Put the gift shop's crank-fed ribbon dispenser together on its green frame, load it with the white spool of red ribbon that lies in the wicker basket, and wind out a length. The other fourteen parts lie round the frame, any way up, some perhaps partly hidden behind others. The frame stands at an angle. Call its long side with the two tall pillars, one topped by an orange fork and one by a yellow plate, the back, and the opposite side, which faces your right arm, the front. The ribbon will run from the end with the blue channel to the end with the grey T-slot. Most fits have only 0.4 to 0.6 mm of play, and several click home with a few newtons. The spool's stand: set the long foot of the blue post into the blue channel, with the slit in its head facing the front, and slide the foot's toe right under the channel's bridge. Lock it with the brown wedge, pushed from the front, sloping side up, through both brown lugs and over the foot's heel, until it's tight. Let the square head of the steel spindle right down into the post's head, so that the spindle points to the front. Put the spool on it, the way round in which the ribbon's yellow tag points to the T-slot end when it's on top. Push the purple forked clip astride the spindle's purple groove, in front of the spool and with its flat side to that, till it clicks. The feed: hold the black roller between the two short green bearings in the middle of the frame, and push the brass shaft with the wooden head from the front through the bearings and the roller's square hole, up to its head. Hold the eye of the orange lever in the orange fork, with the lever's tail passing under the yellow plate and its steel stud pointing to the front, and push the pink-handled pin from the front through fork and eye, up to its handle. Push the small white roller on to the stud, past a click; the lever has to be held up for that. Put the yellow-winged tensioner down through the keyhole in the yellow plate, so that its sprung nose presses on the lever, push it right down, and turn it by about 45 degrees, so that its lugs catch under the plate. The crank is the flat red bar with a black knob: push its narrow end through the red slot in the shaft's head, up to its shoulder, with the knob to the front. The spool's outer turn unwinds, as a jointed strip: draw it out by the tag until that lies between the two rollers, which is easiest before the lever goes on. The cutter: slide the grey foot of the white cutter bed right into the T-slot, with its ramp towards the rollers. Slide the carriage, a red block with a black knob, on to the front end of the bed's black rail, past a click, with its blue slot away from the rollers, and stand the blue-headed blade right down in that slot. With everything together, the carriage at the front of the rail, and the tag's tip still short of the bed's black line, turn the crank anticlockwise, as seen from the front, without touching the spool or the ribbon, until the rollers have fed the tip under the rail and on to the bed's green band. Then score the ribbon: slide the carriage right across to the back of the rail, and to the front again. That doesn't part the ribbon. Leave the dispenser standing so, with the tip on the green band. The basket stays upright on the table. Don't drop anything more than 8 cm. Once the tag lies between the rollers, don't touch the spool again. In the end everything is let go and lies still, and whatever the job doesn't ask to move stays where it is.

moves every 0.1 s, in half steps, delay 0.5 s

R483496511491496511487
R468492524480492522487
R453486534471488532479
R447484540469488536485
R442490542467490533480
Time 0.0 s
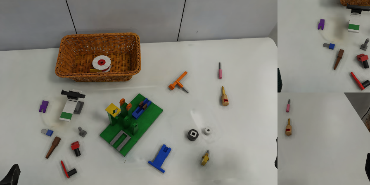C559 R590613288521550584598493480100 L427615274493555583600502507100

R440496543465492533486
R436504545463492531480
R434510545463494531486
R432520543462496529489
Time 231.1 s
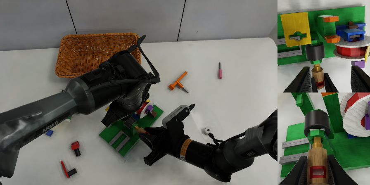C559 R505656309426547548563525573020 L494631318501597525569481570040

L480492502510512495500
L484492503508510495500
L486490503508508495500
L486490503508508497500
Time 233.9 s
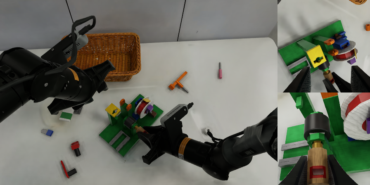C559 R504656310426547548563525574020 L475617320523588541580459544040

R496498506
R496498506
R496498506
R496498504
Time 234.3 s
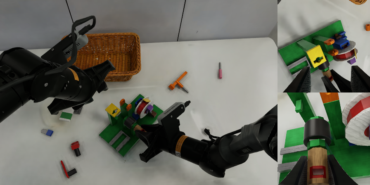C559 R502656311426547548563524574020 L475617320523588541580459544040

R498498504
R498498504
R498498504
R498498504
R498498504500500502514
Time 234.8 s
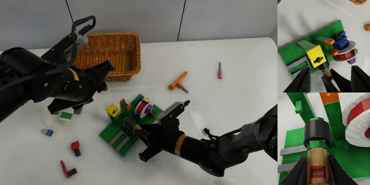C559 R502656311426547547563524574020 L475617320523588541580459544040

R498498504500500502509
R498498504500500502507
R502506494
R505510490
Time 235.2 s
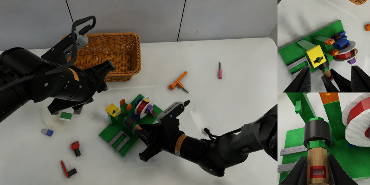C559 R502656311426547547563525574020 L475617320523588541580459544040

R505508490
R519500483 L483490487504498498500
R532494474498500496500 L468482473508496497500
R536486477 L451472460512496495500
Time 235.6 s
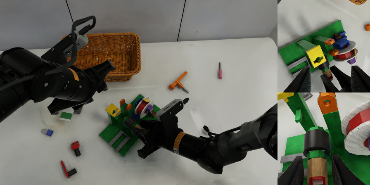C559 R501654313425545548563526574029 L475617320523588541580459544040

R531480484502500496500 L440470453514494495500
R527486490 L443472457512494495500
R529490494505498486500 L443474455512494495500
R532490501508498481500 L442478451512494495500
